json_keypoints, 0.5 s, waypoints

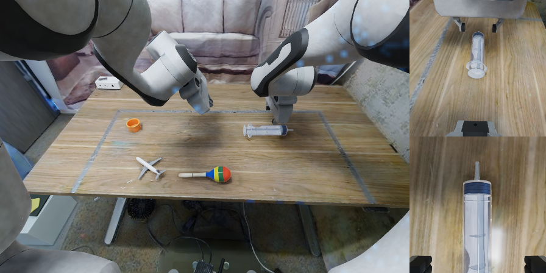R 604 -232 122, -1 0 -100, -100 -8 1, 78. L 583 19 196, 4 -57 -82, -100 -8 0, 0. Camera -6 17 637, 68 3 -73, 3 -100 -1
{"right": {"points": [605.1, -232.7, 242.0, 653.0, -228.3, 121.7, 555.7, -236.2, 122.3]}, "left": {"points": [577.6, 87.0, 295.1, 573.0, 18.1, 196.5, 592.9, 19.7, 196.5]}}

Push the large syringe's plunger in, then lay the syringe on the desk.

{"done": true}
